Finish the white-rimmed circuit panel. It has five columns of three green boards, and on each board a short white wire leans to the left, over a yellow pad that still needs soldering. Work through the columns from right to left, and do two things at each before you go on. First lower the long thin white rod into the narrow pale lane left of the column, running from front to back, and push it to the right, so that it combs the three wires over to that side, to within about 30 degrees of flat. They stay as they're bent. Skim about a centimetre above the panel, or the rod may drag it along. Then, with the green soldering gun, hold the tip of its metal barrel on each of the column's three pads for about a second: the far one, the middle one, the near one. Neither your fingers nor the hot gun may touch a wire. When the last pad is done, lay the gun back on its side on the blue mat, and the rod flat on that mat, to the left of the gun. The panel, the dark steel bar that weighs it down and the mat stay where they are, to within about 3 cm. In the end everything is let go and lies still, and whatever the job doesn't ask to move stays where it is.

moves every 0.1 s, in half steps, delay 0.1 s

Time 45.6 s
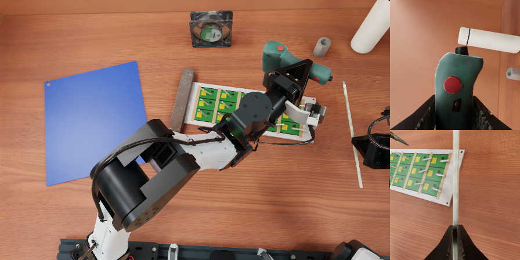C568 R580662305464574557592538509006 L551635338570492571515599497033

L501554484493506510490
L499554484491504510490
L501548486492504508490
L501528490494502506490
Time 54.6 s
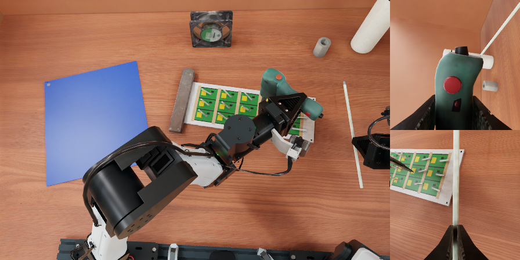C568 R580662305464574556592538509006 L549645323583498556508599491033

L484394471513510485490
L475390445515518481490
L475404433517524481490
L481420433515526481490
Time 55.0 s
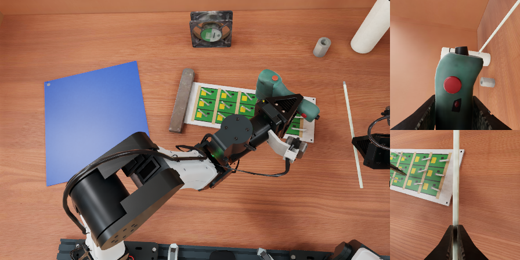C568 R580662305464574556592538509006 L546643321583501556506599489033

L494446452511522485490
L500462466509518490490
L507462478509516488490
L507470482507514490490
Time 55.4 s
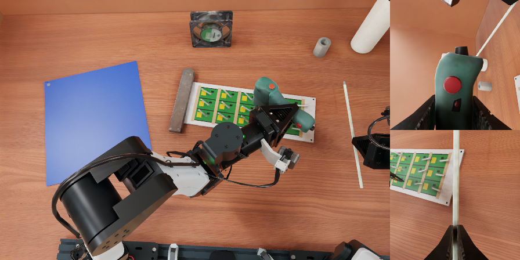C568 R580662305464574556592538509006 L544643316586501551506599489033

L507482484506512492490
L505480486506510492490
L505480486504510494490
L505486486504510496490
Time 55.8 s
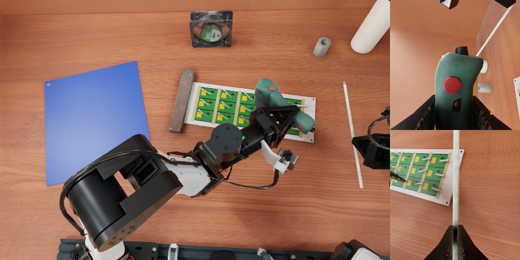C568 R580662305464574556592538509006 L544645316586500550506599490033

L505490486504510494490
L505494486504510494490
L505496486502510496490
L505498486500510498490
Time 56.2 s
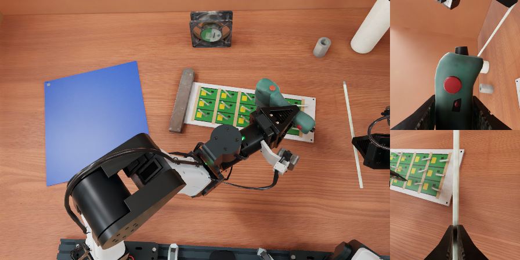C568 R580662305464574556592538509006 L544645316586498550507599491033

L505498486500510498490
L505498486500510498490
L503498486500510498490
L503498486500510498490
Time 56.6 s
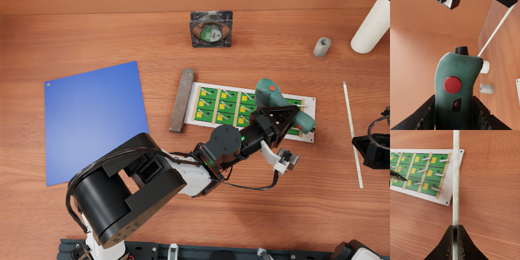C568 R580662305464574556592538509006 L544645316586498550508599491033

L505496486500510498490
L503496486498510498490
L503496488498508498490
L501496490498506498490
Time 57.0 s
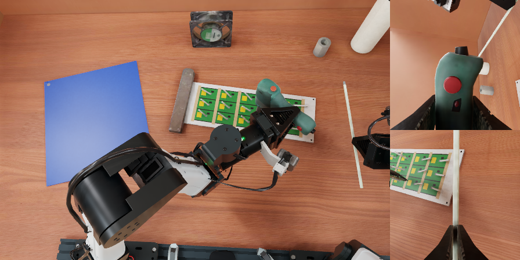C568 R580662305464574556592538509006 L545645315587498549507599492033

L502496492
L502496494
L500496496
L500496498
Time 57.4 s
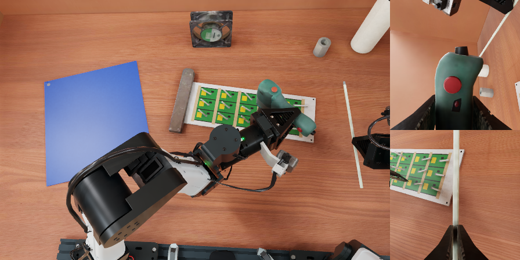C568 R580662305464574556592538509006 L545645314588497547507599492033

hold
L500496498
hold
hold
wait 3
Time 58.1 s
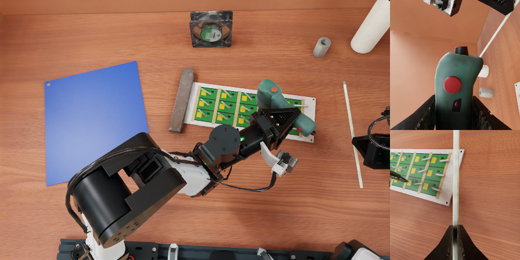C568 R580662305464574556592538509006 L545645314588497547508599491033

hold
hold
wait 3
L500468502504500496490
L500438502508500492490
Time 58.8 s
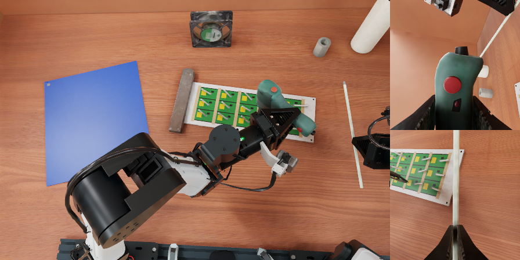C568 R580662305464574556592538509006 L545645314588498547508599490033

L500438502508500492490
L502412504515498487490
L502382506523498483490
L502384508525496483490
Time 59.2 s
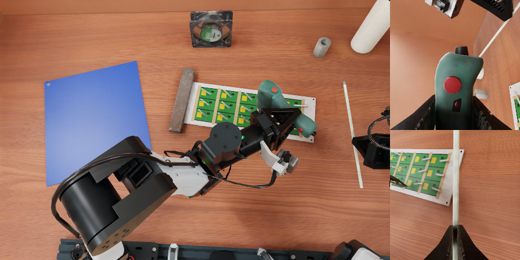C568 R580662305464574556592538509006 L545643313589501545507599484033

L500366508527496483490
L499356510525494485490
L499352510525492485490
L473360515527492485490
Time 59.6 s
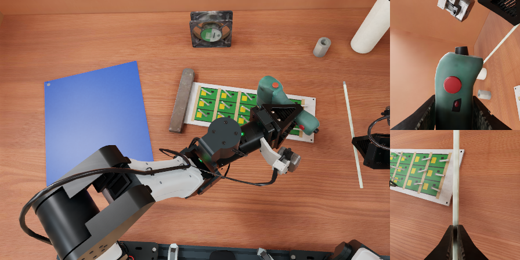C568 R580662305464574556592538509006 L544636312589502545506598483033

L443386521523490489490
L433414523520490493490
R482502503498502498496 L424436534520482495490
R464502506498504496496 L426450542518478497490
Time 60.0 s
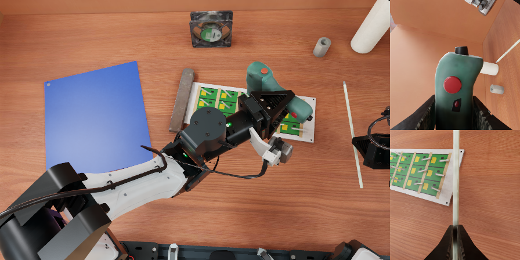C568 R580662305464574557592537509006 L536626315588499548509598485033

R450506507496506496496 L422456550518472497490
R430518502488510497496 L419452554520468497490
R420528500484514497496 L419448556522466497490
R418528502482520495496 L415448560522464497490
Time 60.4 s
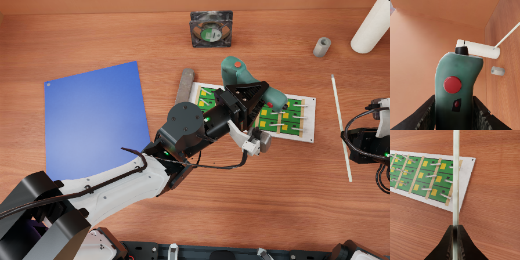C568 R569660309467575558594531513006 L523626321581501559510598485033

R452528496482522499496 L436450547522472497490
R456530496482524497496 L436452547520472499490
R448530501484524493496 L430452550520470499490
R428528504486520491496 L415450556522464499490
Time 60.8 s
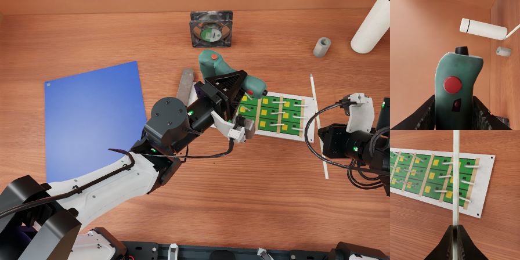C568 R559660310471578555595530509006 L515626327574501567511598486033

R458526500488522493496 L434450543522470499490
R462526504488526491496 L434448543522470501490
R452526510489524489496 L428444548522470501490
R435520517489522489496 L413442557522466501490
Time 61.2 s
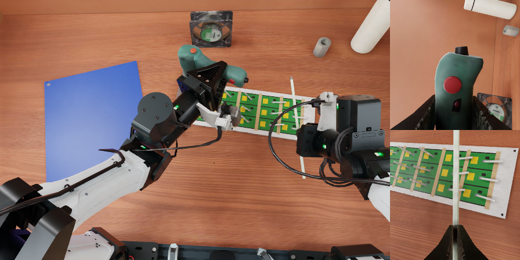C568 R547663310475582552596526505006 L505627334565501576513598487033

R461506522495522490496 L432446544522472503490
R461500526499524490496 L448452539520476503490
R449504525497524488496 L458456536520478505490
R429506526495522486496 L454458542518478505490
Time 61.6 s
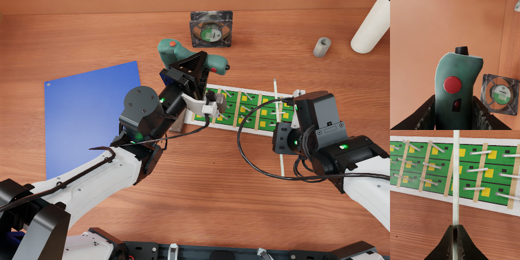C568 R537664312481585550597522500006 L496626339557501582514598489033

R457508520497520490496 L464458536518480505490
R459508520499522490496 L462462542518480505490
R449508521497520488496 L462466546516480507490
R427508522497518486496 L455468554516476507490
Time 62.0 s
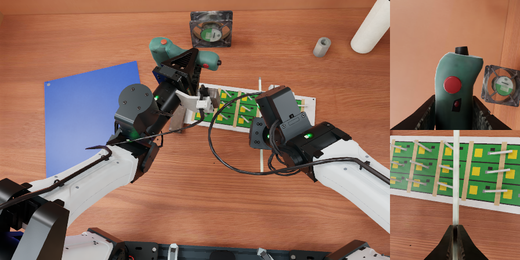C568 R526664314487587548598518495006 L491627342552502585515598489033

R451506519499518488496 L464456546518480505490
R461510518501518490496 L451452551520476505490
R463514518501518490496 L433450558520470507490
R451520517499516488496 L413454567520464507490
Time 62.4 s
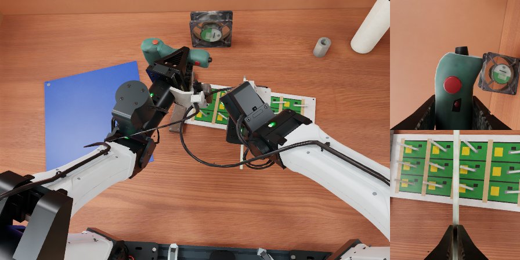C568 R516665317492588546599514491006 L485630346546505589515598487033

R467520512499512490496 L433448558520470507490
R482534509502512492496 L460444542522480507490
R494548508504510492496 L482438531522488507490
R496562506504508492496 L489440527522490507490
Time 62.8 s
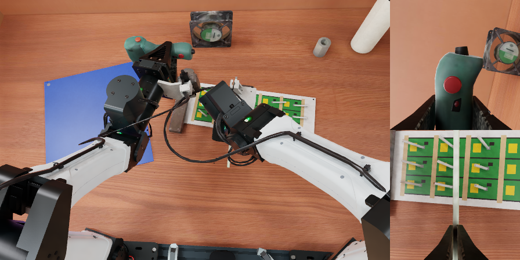C568 R510668318495589545599511488006 L477632351535506593515598488033

R504566498502506492496 L489440527522490507490
R515566489499506490496 L489442525522492507490
R523564485497506488496 L489442525522492507490
R523556485497506488496 L491452520518492507490
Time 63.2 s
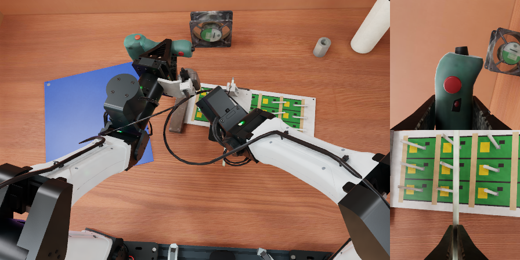C568 R508673320495588547598513487006 L477629352535503594516598491033

R525552485497504488496 L491470512512494507490
R523544487497504490496 L494488506506496506490
R525542489497504490496 L496498502
R523544489497504490496
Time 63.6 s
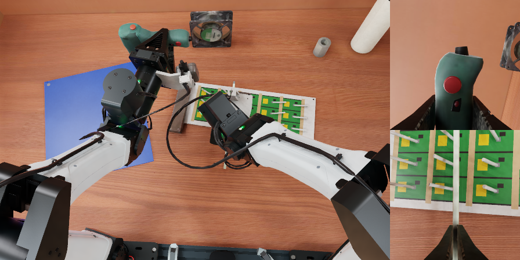C568 R509676319495588547598513487006 L475625354532498595513599498033

R525546487497504490496
R527548487495504488496
R525542487495504488496
R523536489497504490496
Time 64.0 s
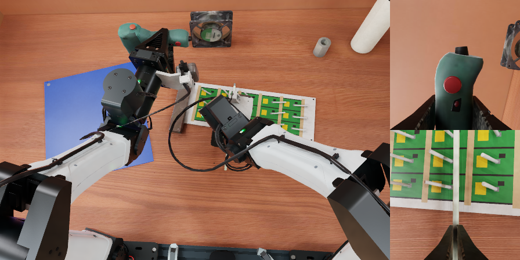C568 R510679319495588547598513487006 L475624354532498595512599498033

R524532491497504490496
R524530491497504490496
R522528491497504490496
R522528491497504490496
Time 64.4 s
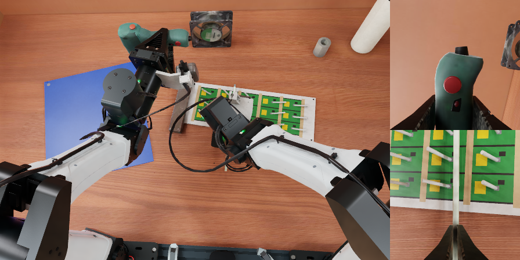C568 R510680319495588547598512487006 L475624354532498595512599498033

R520524493497504490496
R514514497500502494496
R506506500
hold
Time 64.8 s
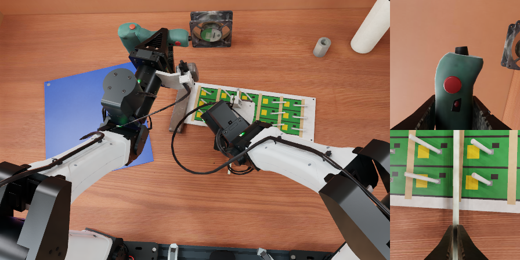C568 R512683317499589546599508486006 L475624354532498595512599498033

hold
hold
hold
R516500501502504492496
R532500504501506486496
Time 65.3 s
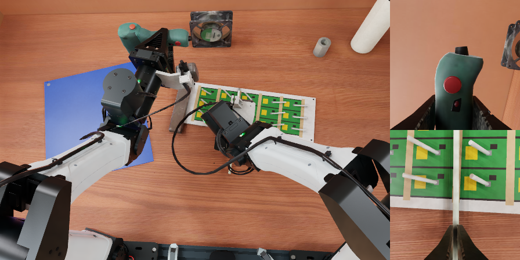C568 R513683318500589546599508486006 L475624354532498595512599498033

R548500504501508478496
R556500501501508474496
R556498501501506472496
R558498499499506472496
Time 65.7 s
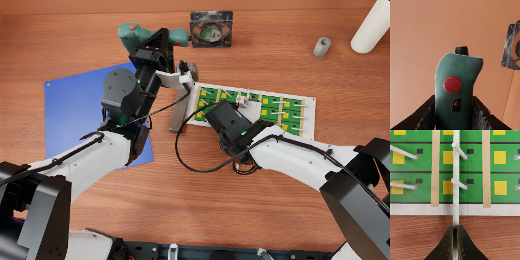C568 R519683318510588546598499481006 L475624354532498595512599498033

R560498497497504472496
R560496495497504472496
R562494493494504470496
R564494489492504470496
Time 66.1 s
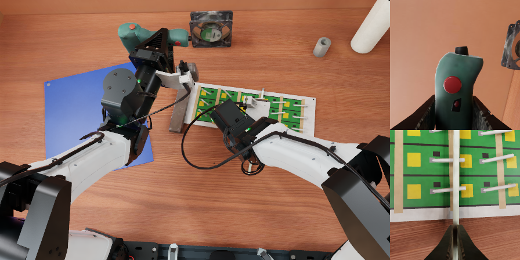C568 R529683317525587543596483478006 L475624354532498595512599498033

R554466493501502480496 L522500497500504500490
R544438498509500490496 L544500494500506500490
R532428498514498497496 L548500494500506500490
R526426503516494505496 L569506488498510500490
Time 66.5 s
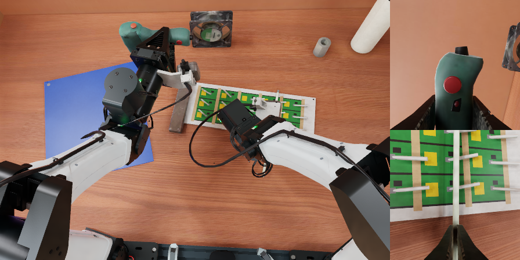C568 R537679315533584542594475476006 L479624354533497594513599499033

R530442500514492507496 L579506486498512500490
R532454496510490509496 L587506484498512500490
R530462494509486516496 L589508483498512500490
R528468493507482524496 L589508483498510502490
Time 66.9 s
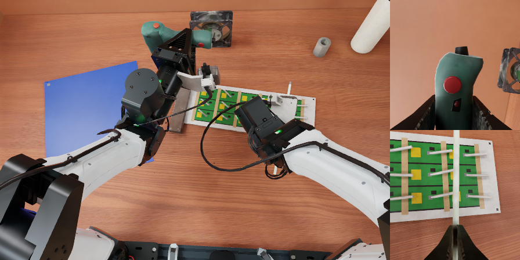C568 R544672315529582549595481475006 L492624352540497591513599498033

R525474489505478526496 L585510486498510502490
R521476487503474528496 L587508486498510502490
R517478485504470530496 L587510484498510502490
R513478485504470530496 L587510484498510502490
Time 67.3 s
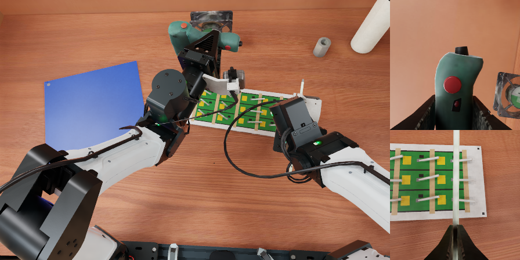C568 R551670314518583553597492478006 L504623350546496589513599497033

R509478488506468530496 L587512482498510502490
R505476488506466532496 L587512484498510502490
R503476488508466532496 L587514482496512504490
R503474488508466534496 L589516481496512504490
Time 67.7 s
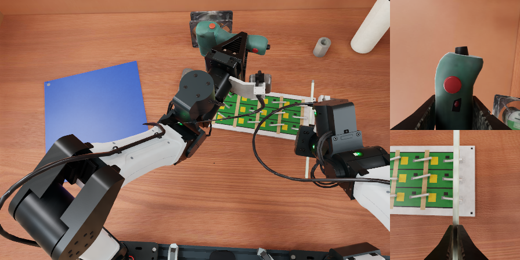C568 R558668312504584555599506485006 L518623348552496585513599497033

R503476486508464536496 L589516479498512504490
R499476486508464534496 L583516480498512504490
R499474482510460538496 L565536477498512504490
R505468484514458543496 L549550475498512504490
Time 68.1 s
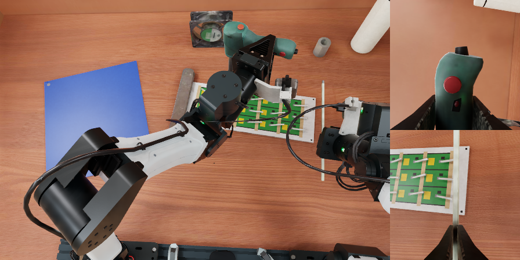C568 R565666310488582555597521491006 L532624346558495582513599496033

R494466492516464535496 L531564476496512504490
R474464505517466523496 L523566475496512506490
R467458514519472513496 L517564471496512506490
R475462515516482509496 L513562471494510508490
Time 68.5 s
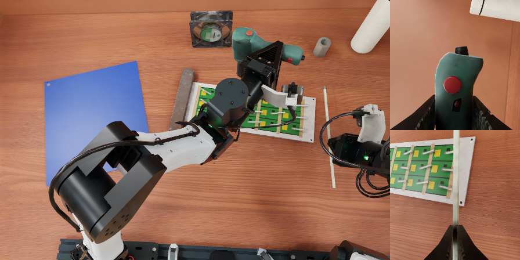C568 R568667306471579554594534500006 L535628345560492580515599498033

R483464515514488507496 L512568469491512510490
R487466515512490505496 L512566469493512510490
R491470514510492503496 L512562469492512508490
R494478508508496502496 L510562469493510510490
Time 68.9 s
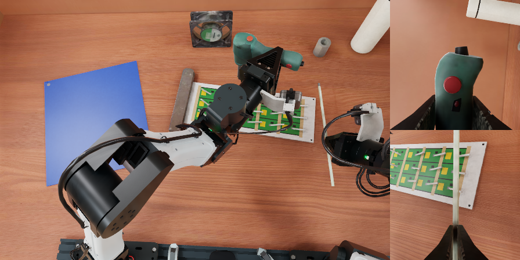C568 R566664307466576555593537507006 L536632344562492578515599498033

R496488502 L510562469493510510490
R498494500 L510558469492510508490
L510560469492510508490
L511556471493510510490
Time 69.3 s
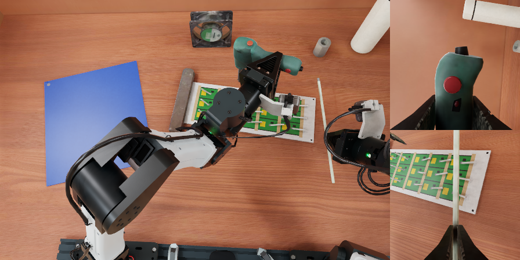C568 R565662308464574557592537509006 L536635343563492577515599498033

L509550474493508510490
L509542474492508508490
L507540476492508508490
L507542476492508508490
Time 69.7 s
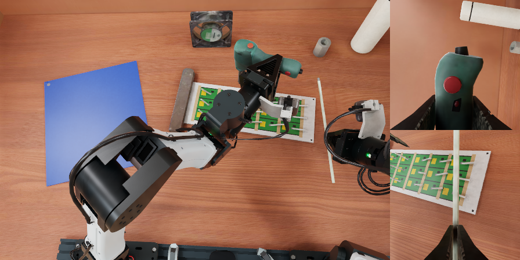C568 R565662308465574557592537509006 L536636343564493577515599497033

L507542476492508508490
L507532480494506506490
L505518488496504504490
L502510494
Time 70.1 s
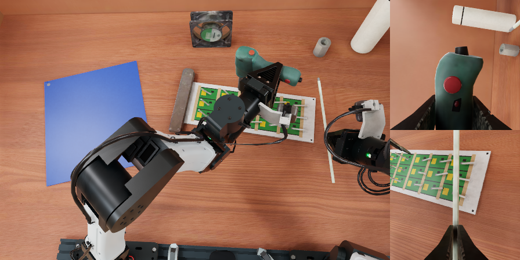C568 R565662308465574557592537509006 L537640340566497575512599494033

L500504500
hold
hold
hold
hold
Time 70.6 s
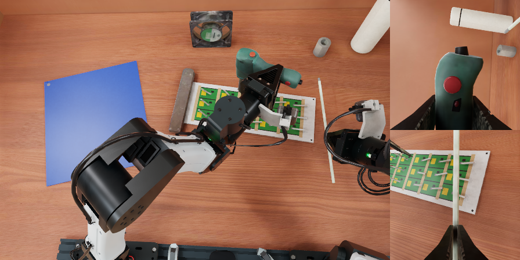C568 R565662308465574557593537509006 L537641340566498575511599493033

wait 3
L502504496502502500490
L502508492
L502508492500504500490
L502514494
L502514496
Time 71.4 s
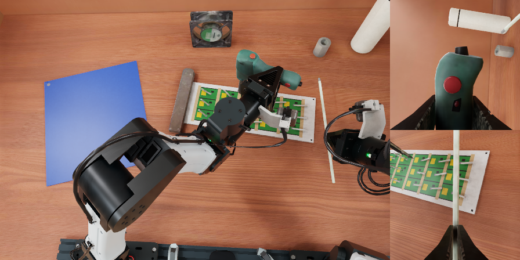C568 R565662308465574557593537509006 L538642339567498574511599493033

L500514498
L500514498
L500512498
L498508498
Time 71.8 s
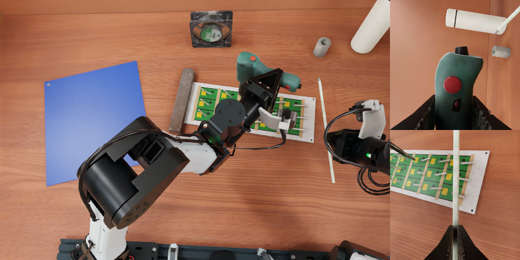C568 R565662308465574557593537509006 L538644339567498574510599493033

L498504498
L498504498
L498504496
L498504498
L498504498
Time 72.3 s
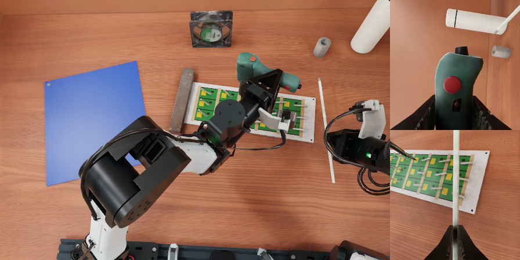C568 R565662308465574557593537509006 L538645339567498574511599493033

L500504498
L500504498
hold
L500504500
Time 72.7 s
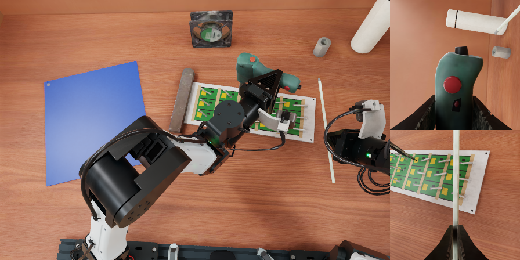C568 R565662308465574557593537509006 L538644339568497574511599493033

L500504500
L500504500
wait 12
L498478498502500498490
L498452498506500496490
L496426496508500494490
L496400494509500490490
L484398471511506487490
L477398447515514485490
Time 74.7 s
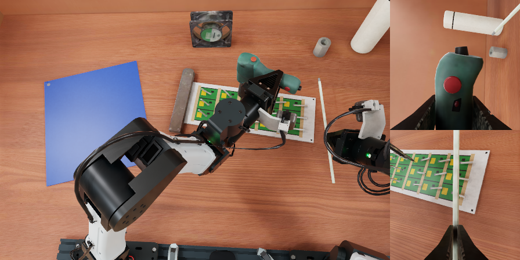C568 R565662308465574557593537509006 L538644338569500573509599492033

L477420437513518487490
L483440443513520487490
L492464464510514491490
L497476482506508494490
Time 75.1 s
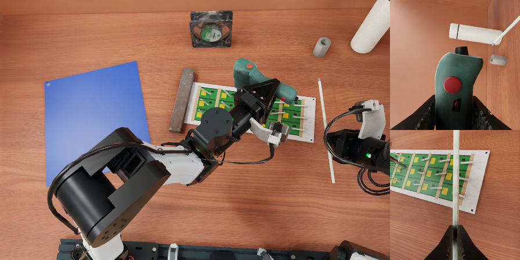C568 R565662308465574557593537509006 L535641329575498566509599492033

L500476494506502494490
L500480500506500494490
L498490504
L500496504502498498490
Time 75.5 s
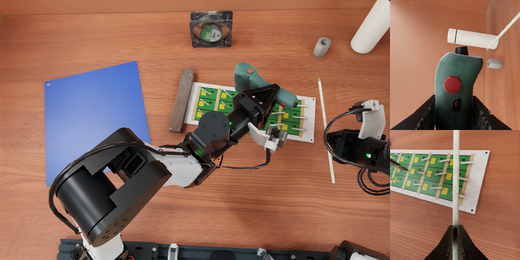C568 R565662308465574557593537509006 L535643328577498564509599492033

L498496504
L498488504
L498490504
L498494504
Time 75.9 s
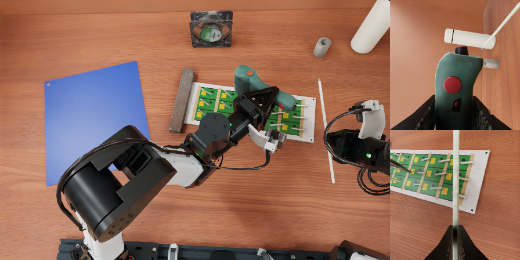C568 R565662308465574557593537509006 L535645328577499564509599491033

L498496504
L498498504
L498498504
L498498504
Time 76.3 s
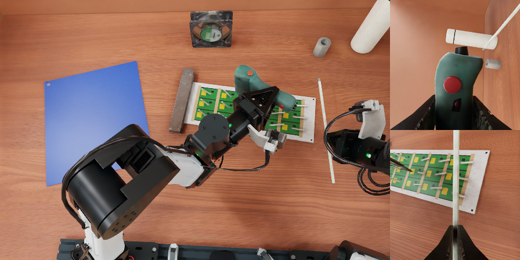C568 R565662308465574557593537509006 L535645328577497564510599493033

L498498504
L498498504
L498498504
L498498504
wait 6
L498460498502500498490
L494420494506500494490
L486418471508508494490
